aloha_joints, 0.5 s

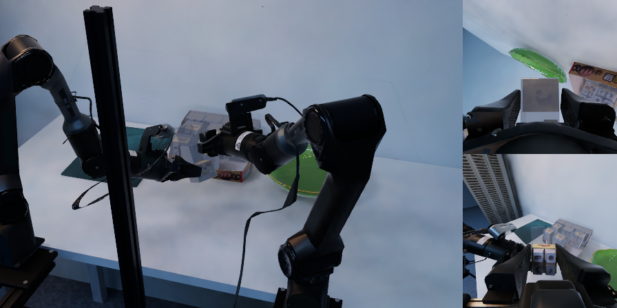R joints 38 71 -24 -15 -29 13, 260 -47 221, 64 71 -29, 72 -69 -6, 42. L joints -43 100 -22 9 -54 -34, 258 9 119, 57 -74 -37, 56 68 -48, 47. Camera -732 -358 803, 82 23 -52, 26 -96 0
[-0.751, 1.739, -0.377, 0.159, -0.944, -0.589, 0.47, 0.664, 1.241, -0.415, -0.261, -0.510, 0.225, 0.42]

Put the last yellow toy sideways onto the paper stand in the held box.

[-0.751, 1.739, -0.377, 0.159, -0.944, -0.589, 0.37, 0.705, 1.333, -0.417, -0.191, -0.617, 0.170, 0.32]
